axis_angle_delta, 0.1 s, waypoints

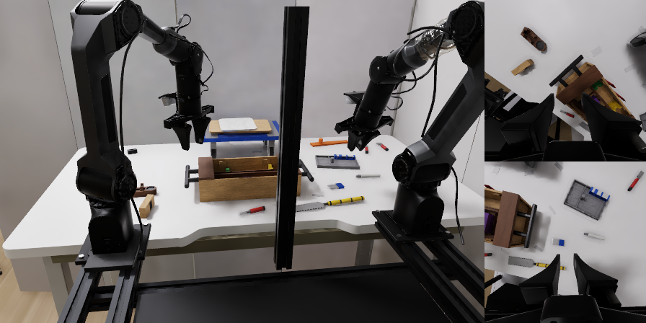R 229 -270 132, 32 8 -94, 26 -97 0, 22. L 263 157 147, 1 0 -100, 75 -67 1, 47. Camera -617 126 475, 91 -10 -40, -11 -99 0

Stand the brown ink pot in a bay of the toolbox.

right position: 0.0 0.0 0.0; rotation: -0.52 0.85 0.04 0.4; gripper: 2.2
left position: 0.2 6.5 -3.9; rotation: 0.01 0.04 1.00 20.7; gripper: 4.8
